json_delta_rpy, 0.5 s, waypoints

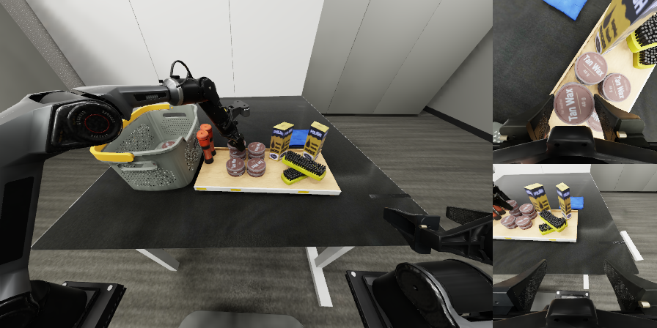R 90 -338 202, 78 -2 -63, -2 -100 1, 106. L 444 -6 116, 17 -39 -90, -88 -47 4, 71. Camera -22 -24 439, 73 -2 -68, -4 -100 -1

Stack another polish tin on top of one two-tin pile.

{"right": {"position": {"x": 0.1, "y": -0.5, "z": 0.2}, "rotation": {"roll": -0.1, "pitch": 0.0, "yaw": -0.1}}, "left": {"position": {"x": 4.1, "y": -3.1, "z": -16.6}, "rotation": {"roll": 0.2, "pitch": -1.5, "yaw": 0.1}, "grip": 0.29}}
